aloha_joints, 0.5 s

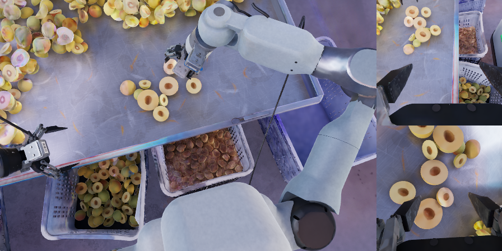R joints -135 -51 106 92 17 2 -65, 538 -52 518, 18 34 -92, 59 71 38, 77. L joints 151 -11 -132 -109 -49 12 82, 340 291 609, 19 -72 -67, -98 -11 -16, 101. Camera 84 31 1438, 26 -7 -96, -26 -96 0
[2.638, -0.199, -2.312, -1.895, -0.856, 0.209, 1.431, 1.00, -2.348, -0.894, 1.850, 1.602, 0.304, 0.029, -1.131, 0.76]

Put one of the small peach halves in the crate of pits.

[2.638, -0.199, -2.312, -1.895, -0.856, 0.209, 1.431, 0.99, -2.343, -1.163, 1.816, 1.481, 0.180, 0.190, -1.190, 0.66]
